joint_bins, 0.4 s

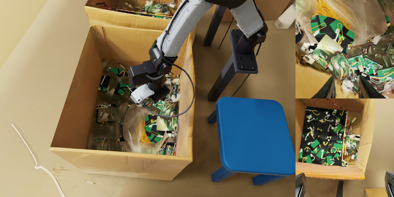R joints -13 77 98 -84 -7 -11, 275 -252 730, 46 2 -89, 0 -100 -2, 98. L joints 26 133 69 -21 -5 -17, 338 392 303, 5 12 -99, 68 -73 -5, 30. Camera 335 753 1014, 3 -45 -89, -100 -8 0

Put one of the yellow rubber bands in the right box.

128 128 128 128 128 128 255 131 163 149 137 126 122 77
